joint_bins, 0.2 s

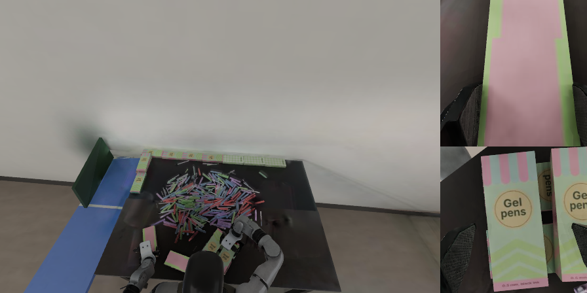R joints -83 -53 86 13 29 -23 79, 218 -76 91, -43 31 -84, 58 81 0, 81. L joints 29 57 8 -23 -77 21 33, 202 326 13, 63 29 -72, 41 -91 -1, 64. Camera -57 -27 1113, 69 3 -73, 8 -100 3

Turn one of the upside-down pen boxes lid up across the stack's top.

118 119 135 124 162 154 122 255 134 132 137 121 120 131 130 148
